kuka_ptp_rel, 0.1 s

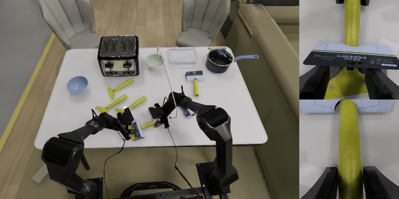R joints 20 122 -78 36 53 -106, 325 -34 16, -15 45 -88, 95 31 0, 27. L joints -23 97 -45 -55 32 97, 287 97 49, 18 -51 -84, -95 -32 0, 39. Camera -86 27 906, 54 -4 -84, -6 -100 0

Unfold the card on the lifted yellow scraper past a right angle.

R: PTP_REL {A1 -0.09, A2 -0.65, A3 -0.95, A4 -0.53, A5 1.60, A6 1.15}
R: GRIP(0.0)
L: PTP_REL {A1 -0.04, A2 0.24, A3 -0.03, A4 -0.59, A5 0.00, A6 0.65}
L: GRIP(39.7)
